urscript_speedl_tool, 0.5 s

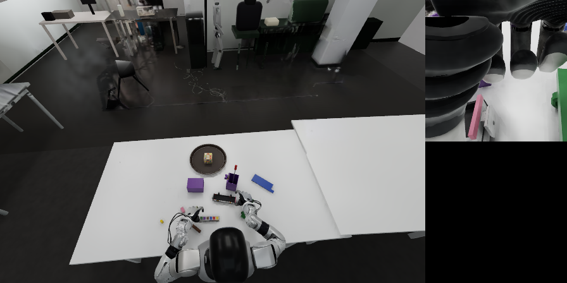R 124 1023 395, -49 87 8, -16 0 -99, 59, tips -12 -67 134, -12 -140 131, 4 -79 86, 19 -84 84, 33 -87 74. L -81 1014 298, 44 90 -4, 9 0 100, 38, tips -14 72 136, -15 123 135, -1 79 85, 14 83 83, 28 83 77. Camera 1062, -1 77 64, 100 2 0

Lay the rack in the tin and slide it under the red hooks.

speedl(in_tool([0.000, 0.000, 0.000, 0.00, 0.00, 0.00]), a=5) # right
rq_move(65) # right
set_thumb([0.000, 0.000, 0.000]) # right
set_index([0.000, 0.000, 0.000]) # right
set_middle([0.000, 0.000, 0.000]) # right
set_ring([0.000, 0.000, 0.000]) # right
set_little([0.000, 0.000, 0.000]) # right
speedl(in_tool([-0.034, 0.003, 0.014, 0.02, 0.26, 0.02]), a=5) # left
rq_move(128) # left
set_thumb([0.000, 0.000, 0.000]) # left
set_index([0.000, 0.000, 0.000]) # left
set_middle([0.000, 0.000, 0.000]) # left
set_ring([0.000, 0.000, 0.000]) # left
set_little([0.000, 0.000, 0.000]) # left
